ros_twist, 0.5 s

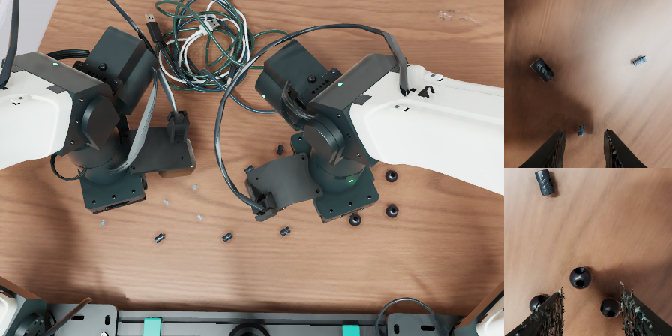R 181 -88 42, -1 2 -100, 92 38 0, 36. L 187 166 29, -1 1 -100, -95 -30 1, 27. Camera -8 -9 685, 32 2 -95, 3 -100 -1

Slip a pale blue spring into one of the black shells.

right_twist: {linear: {x: 0.000, y: 0.000, z: 0.001}, angular: {x: 0.00, y: -0.01, z: 0.00}}
right_gripper: {position: 0.035}
left_twist: {linear: {x: -0.001, y: -0.002, z: 0.000}, angular: {x: -0.01, y: 0.00, z: -0.01}}
left_gripper: {position: 0.026}
